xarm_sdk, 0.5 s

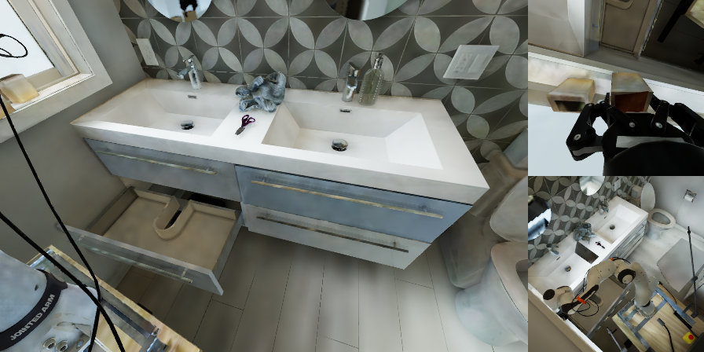R 289 619 191, -7 15 -99, -92 -40 0, 84. Camera 122 -491 451, 61 35 -71, 45 -89 -5
arm.set_servo_cartesian([288.6, 619.1, 190.8, 179.8, 9.6, -66.6])
arm.set_gripper_position(808)

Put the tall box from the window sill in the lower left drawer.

arm.set_servo_cartesian([289.1, 618.0, 193.1, 180.0, 9.4, -66.6])
arm.set_gripper_position(250)
